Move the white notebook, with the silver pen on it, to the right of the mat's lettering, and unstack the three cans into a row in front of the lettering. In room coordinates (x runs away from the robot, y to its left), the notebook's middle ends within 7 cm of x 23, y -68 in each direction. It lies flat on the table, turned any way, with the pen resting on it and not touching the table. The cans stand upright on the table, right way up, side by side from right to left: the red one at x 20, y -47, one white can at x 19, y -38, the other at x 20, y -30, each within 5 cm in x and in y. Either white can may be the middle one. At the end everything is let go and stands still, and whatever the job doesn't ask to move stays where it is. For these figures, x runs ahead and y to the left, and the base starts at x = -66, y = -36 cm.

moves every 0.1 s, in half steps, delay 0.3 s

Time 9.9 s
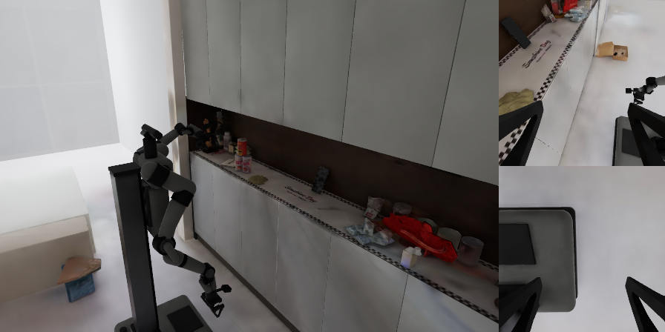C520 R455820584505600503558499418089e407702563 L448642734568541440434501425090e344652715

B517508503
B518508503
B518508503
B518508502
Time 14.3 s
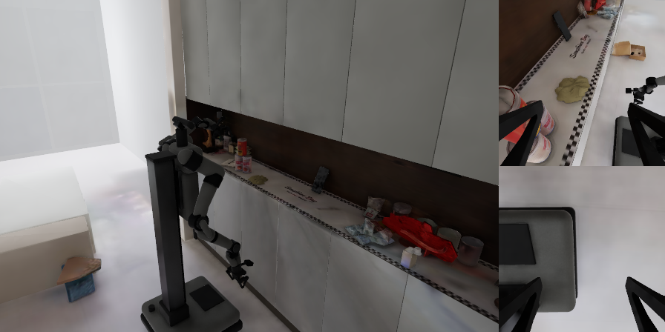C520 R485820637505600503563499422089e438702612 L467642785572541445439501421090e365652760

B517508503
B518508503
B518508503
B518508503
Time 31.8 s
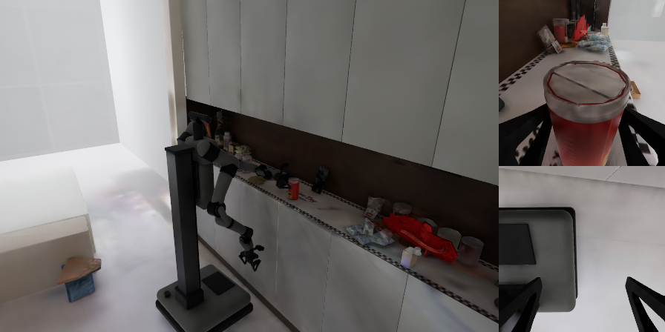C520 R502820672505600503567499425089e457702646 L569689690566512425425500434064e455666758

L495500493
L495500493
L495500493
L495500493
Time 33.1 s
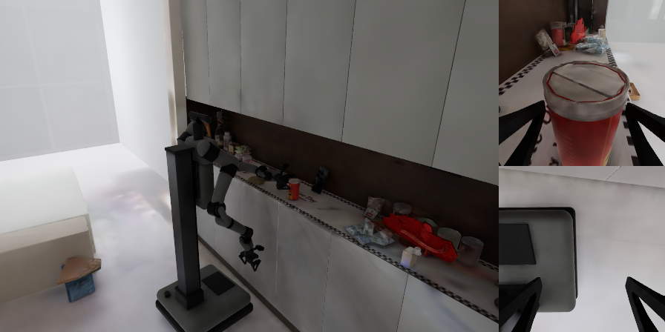C520 R502820672505600503567499425089e457702646 L569689689565510425424500435089e456666757

hold
L495490506
L489482512
L476460530
L468448551
L455440575
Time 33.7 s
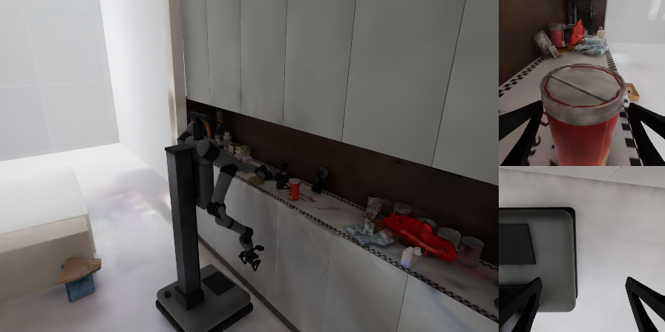C520 R502820672505600503567499425089e457702646 L568686688564508423423501436090e454665759

L444444590
L437464613509492508500
L432482624515488516500
L425496632517488517500e401458578
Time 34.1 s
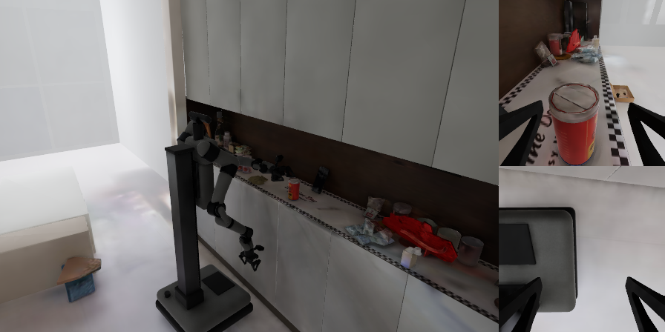C520 R502820672505600503567499425089e457702646 L558674697562508422422500437090e445662771

L423498635515488513500e392458567
L418504634514490515500
L414512630514490518500
L417498632514490515500
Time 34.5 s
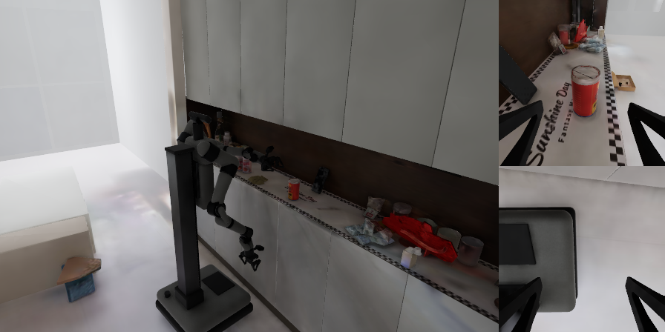C520 R502820672505600503567499425089e457702646 L544670721567519428426501432090e428653786

L417494629515490513500
L415498628514490515500e396436512
L415496628514490515500e401440503
L415498628512490513500
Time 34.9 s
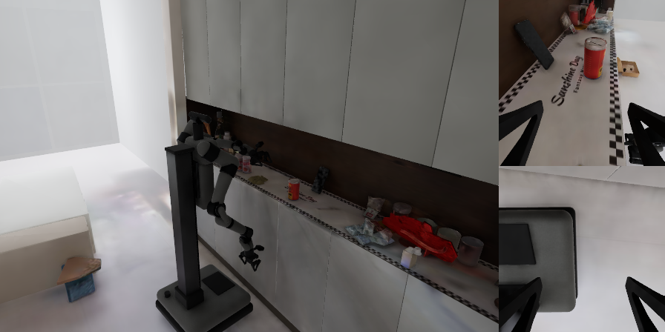C520 R502820672505600503567499425089e457702646 L527672745567532433430498429090e408642794

L411508624512490516500
L412500625511490515500
L415490625511490512500
L415492628513490512500
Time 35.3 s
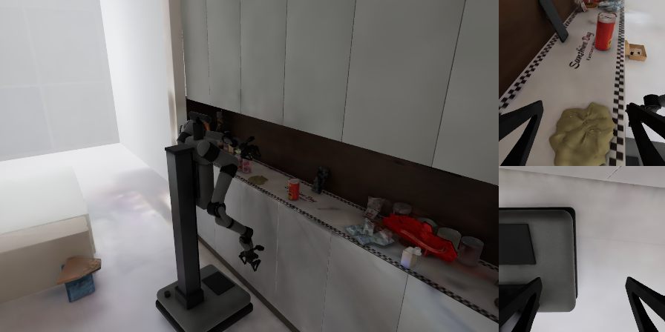C520 R502820672505600503567499425089e457702646 L510672769567544440434498425090e390629794

L414492630513490512500
L417490627513490512500
L419490624513490512500
L431490605512492511500
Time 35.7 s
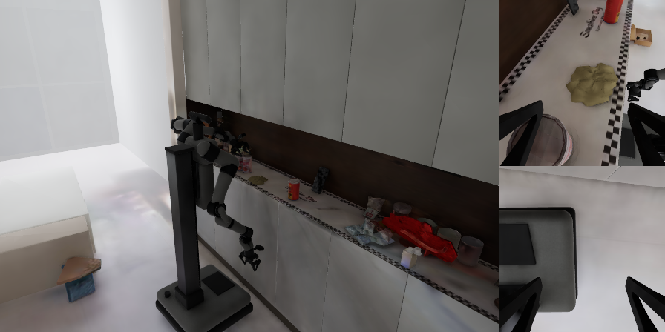C520 R502820672505600503567499425089e457702646 L493672792565553446437497422090e379619790

L441490587510494509500
L461492559506496505500
L475492540506496503500
L490494518
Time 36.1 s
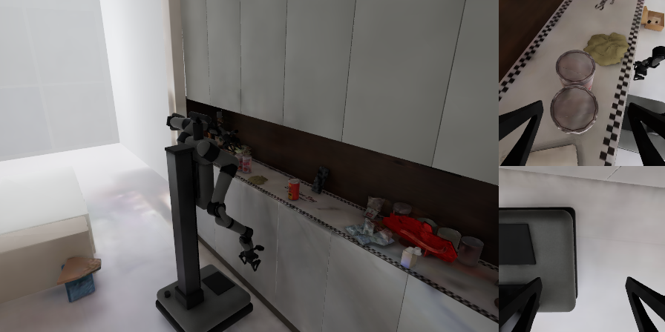C520 R502820672505600503567499425089e457702646 L479671813563562453441498419090e375614787

L495494509
L499492507
L499494507
L499494507
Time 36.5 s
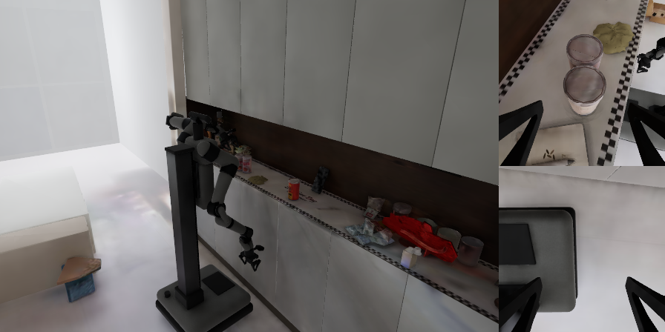C520 R502820672505600503567499425089e457702646 L476671817563564455442500418090e374613787

L499494507
L499494504
L497496503
L497498503
hold
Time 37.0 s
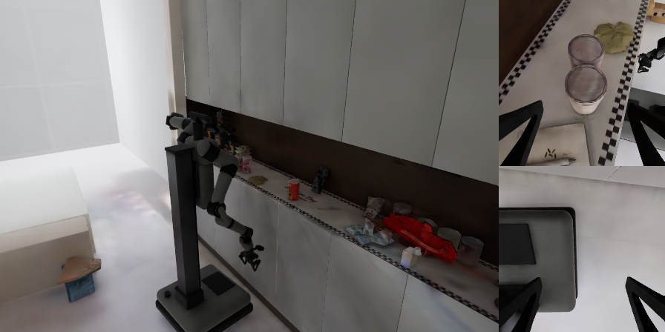C520 R502820672505600503567499425089e457702646 L476670817563564456442500418090e374612787

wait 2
L505504497
L509512492
L520534483
L531554477
L539570465
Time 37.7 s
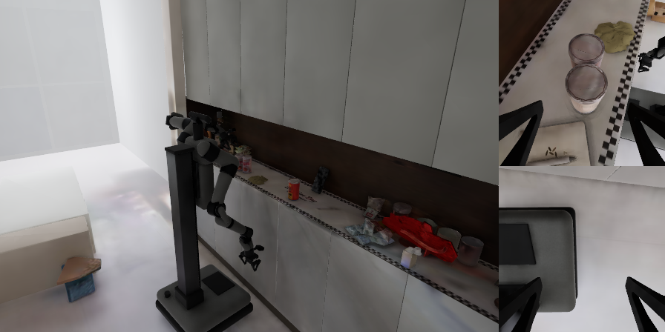C520 R502820672505600503567499425089e457702646 L475671818563564456443500418090e375613787

L542574459
L532562467
L527548473
L519534482
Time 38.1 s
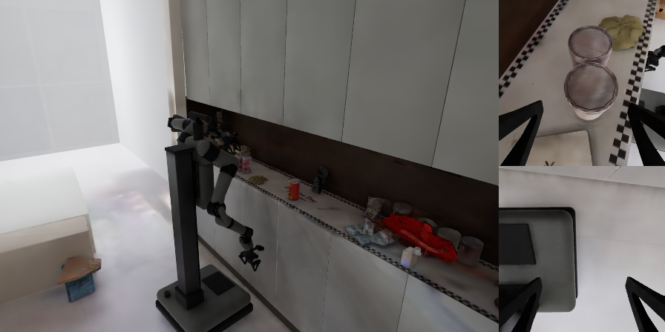C520 R502820672505600503567499425089e457702646 L482682815564564457443502418090e377618789

L515528486
L506520490
L503512494
L500508497
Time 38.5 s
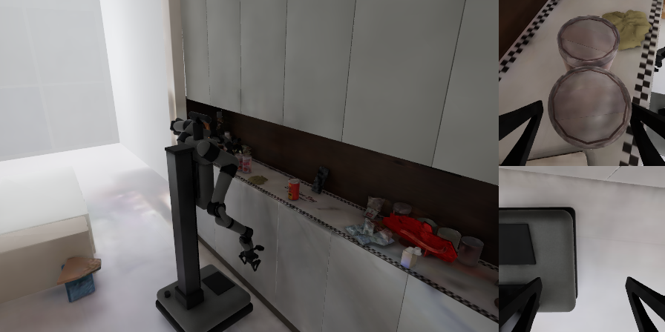C520 R502820672505600503567499425089e457702646 L486688811563564456442502419090e379623791

L500506497
L500506497
L500506497
L500504497
hold
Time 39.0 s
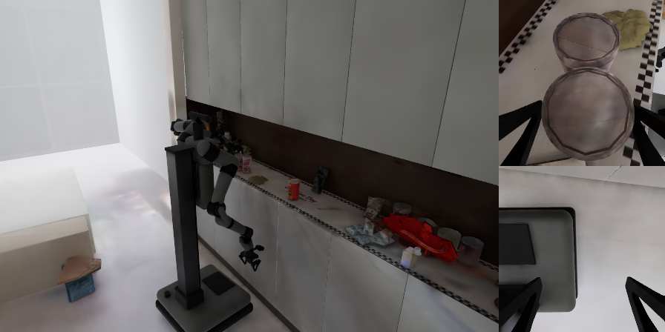C520 R502820672505600503567499425089e457702646 L486689810563564456442501418090e380624791

hold
hold
hold
L500500500500500500460
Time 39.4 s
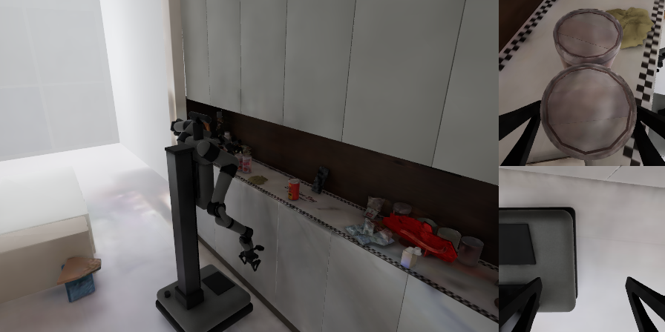C520 R502820672505600503567499425089e457702646 L486690810563564457443501418090e380624791

L500498500500500500460
L500498500500500500460
L500498500500500500460
L501498501500500500460
L500498500500500500460
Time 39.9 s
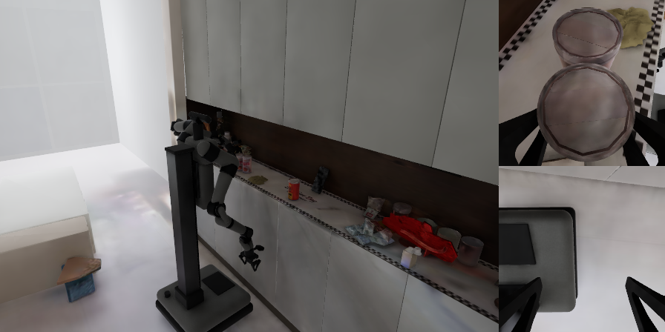C520 R502820672505600503567499425089e457702646 L486690810563564457443501418064e380624791

L500486500
L499476501
L495448503
L493420505
L494380510
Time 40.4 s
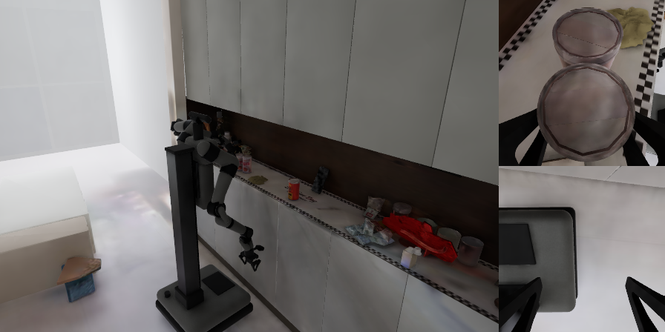C520 R502820672505600503567499425089e457702646 L486690810563564457443500418064e379623791

L494354513503502494490
L505346497503502494490
L516352479
L544398435503506497490
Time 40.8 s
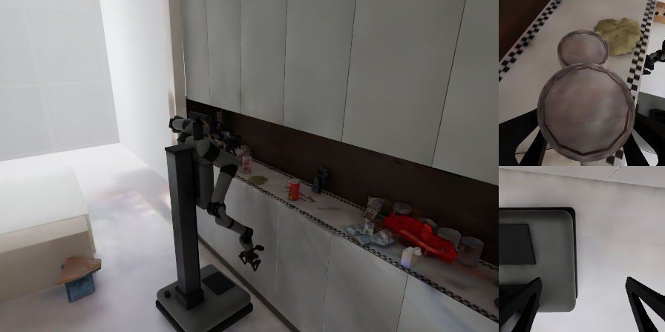C520 R502820672505600503567499425089e457702646 L483674811562564455443497418064e377616789

L570440404503508494490
L585476383500508494490
L586486383500508494490
L583492386501506496490
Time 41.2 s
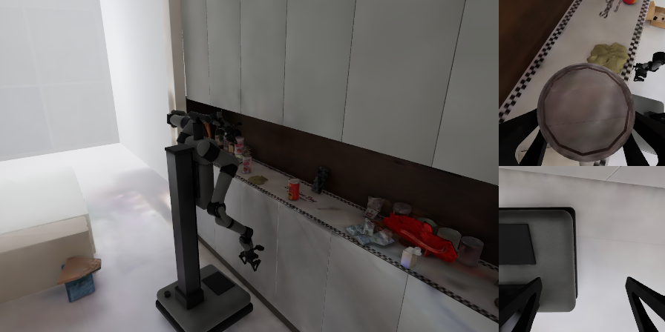C520 R502820673505600503567499425089e457702646 L490656803562565457444499417064e378610787

L584490385501506496490e570546530
L583496381500508494490e581554529
L583502381498510493490
L578512382498510496490
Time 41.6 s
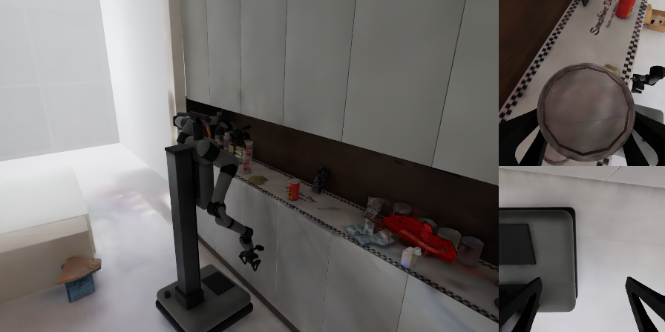C520 R502820673505600503567499425089e457702646 L505659781561566456442499419064e389616792

L578510382498508496490
L580504386500506494490
L579506388500508494490
L578508382498508496490
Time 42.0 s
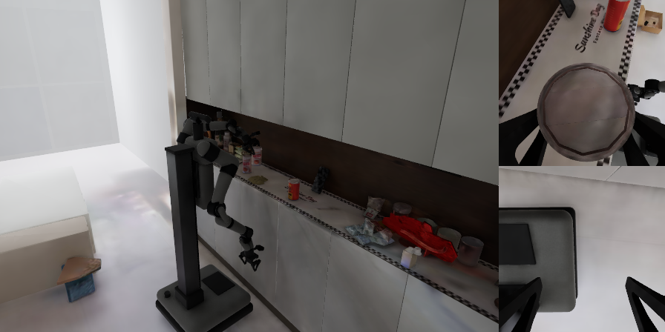C520 R502820673505600503567499425089e457702646 L520664758559565452438498421064e407627795

L580508384500508494490e614548462
L578506382500508494490e613546451
L577508381498508496490
L573510385497506497490
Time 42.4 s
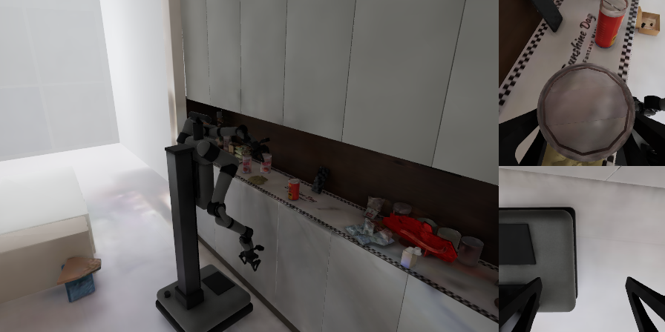C520 R502820673505600503567499425089e457702646 L534669738557566451436499423064e428636790

L573506391497506495490
L557520412497506495490
L543536431497504495490
L530538460
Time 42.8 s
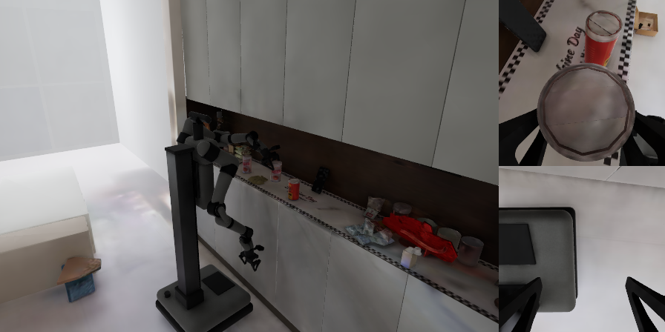C520 R502820673505600503567499425089e457702646 L548675717555566449433499426064e445642780

L520536475
L513524488
L512514489497500495490
L511506491497500495490
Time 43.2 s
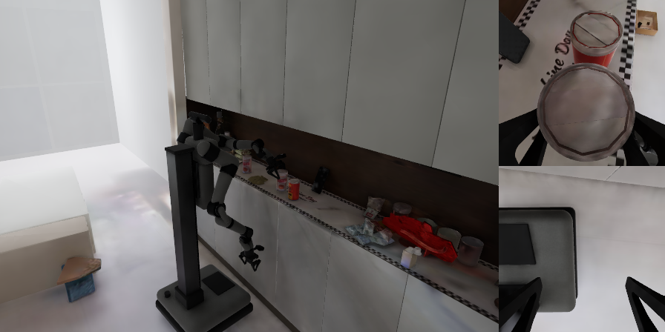C520 R502820672505600503567499425089e457702646 L553686708554567449432499427064e453646772

L508506491
L507500495
L507496498
L504496498
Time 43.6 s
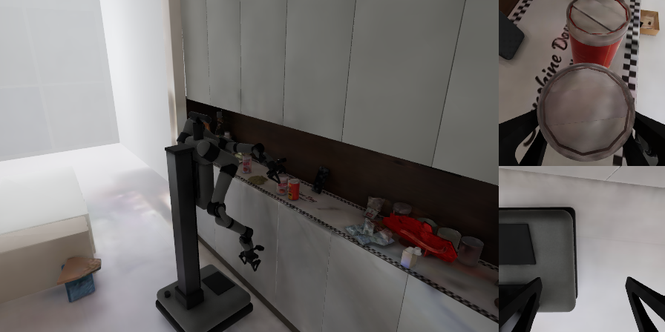C520 R502820672505600503567499425089e457702646 L554690707555565449432500427064e453649771

L503496500
L503496500
L503496500
L503496500
L503496500
L503496500
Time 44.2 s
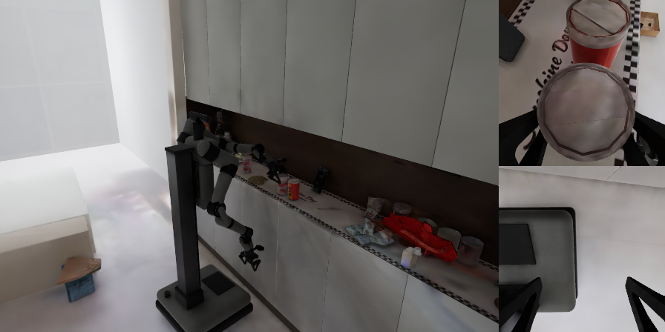C520 R502820672505600503567499425089e457702646 L555690707556565448432500427064e453649771

L501496501
L500496500
hold
L500498500500500500527
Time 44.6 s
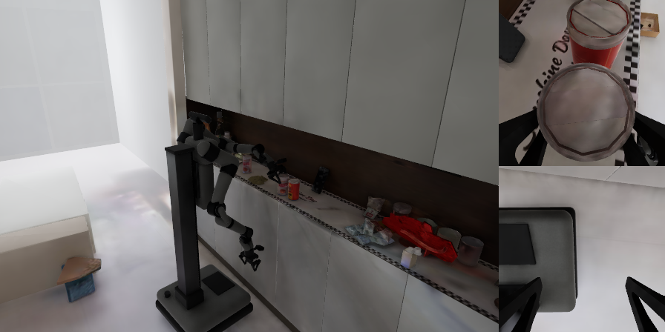C520 R502820672505600503567499425089e457702646 L555690707556564448432500427064e453649771

L500498500500500500527
L500498500500500500525
L500498500500500500506
hold
hold
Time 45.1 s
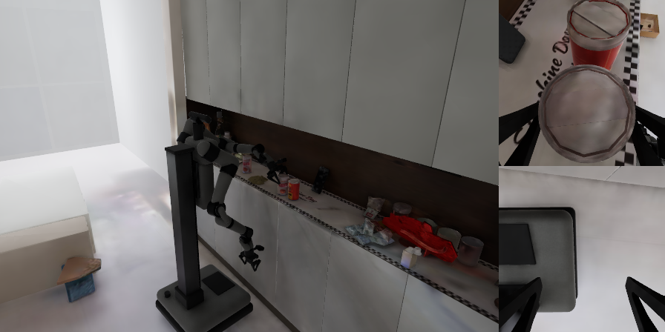C520 R502820672505600503567499425089e457702646 L555690707556564448432500427089e453649771

hold
L495492506
L488484511
L476462521
L465448539
L454436561
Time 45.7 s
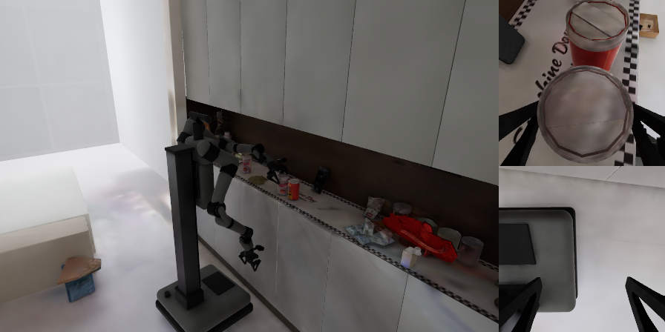C520 R502820672505600503567499425089e457702646 L554688706556563447431501427090e452648773

L442438574
L435454594
L431472605502496504500
L427490617502494504500
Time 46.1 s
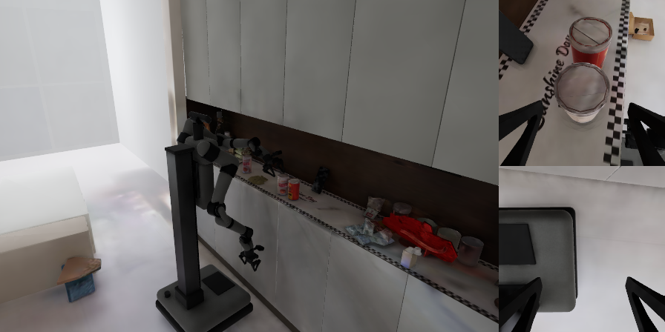C520 R502820672505600503567499425089e457702646 L546676715557562447432501427090e443644781

L426496622500494503500e389484546
L426500625500492503500e386484538
L426502622500492503500
L423508619500494503500
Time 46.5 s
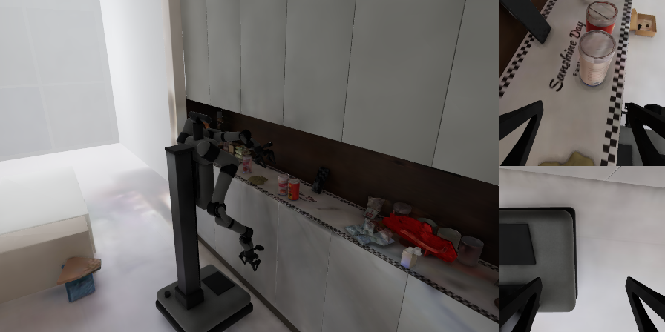C520 R502820672505600503567499425089e457702646 L532671737558564449433501425090e425639791

L428500623
L426500622501494501500
L423502622500492503500
L423502619500494503500
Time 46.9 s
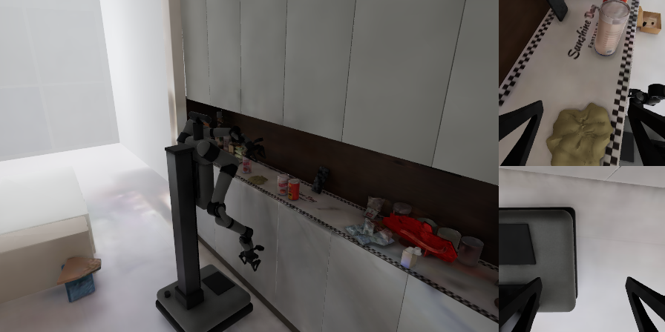C520 R502820672505600503567499425089e457702646 L519671760560563451436501423090e404633795

L423502619500494503500
L425502620500494503500
L427502617500494503500e450476484
L439502598500494503500e464486489
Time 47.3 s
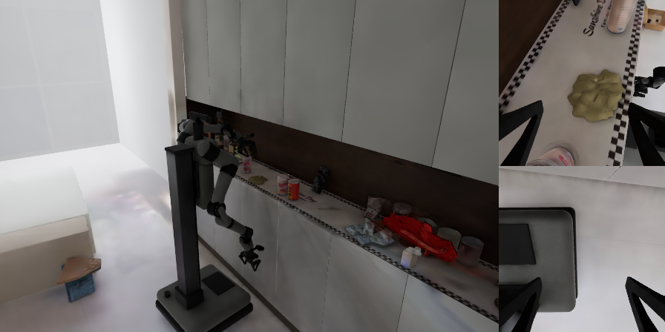C520 R502820672505600503567499425089e457702646 L505670783562563453439501421090e388625794

L449506578497494503500
L463508547
L476502533
L489496512
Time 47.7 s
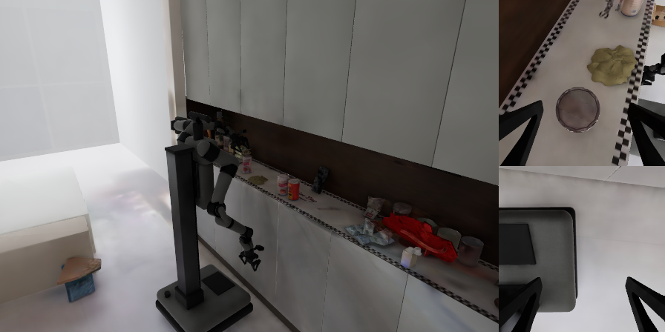C520 R502820672505600503567499425089e457702646 L493670803563564456442501419090e380621791

L495498506
hold
hold
hold
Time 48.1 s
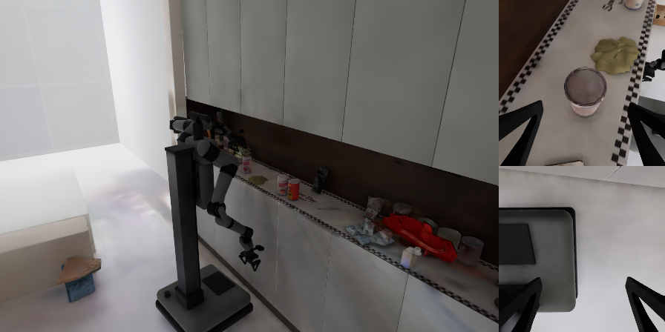C520 R502820672505600503567499425089e457702646 L490670807563564456443501418090e378620791

hold
hold
hold
hold
L503506497
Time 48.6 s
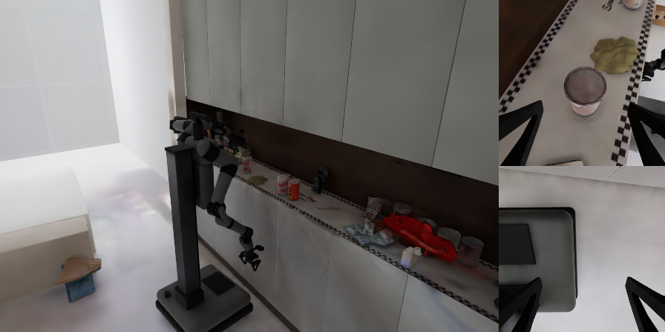C520 R502820672505600503567499425089e457702646 L490670807563564456443500418090e378621791

L508512494
L520534486
L530552481
L535568475
L535574472
L530560478
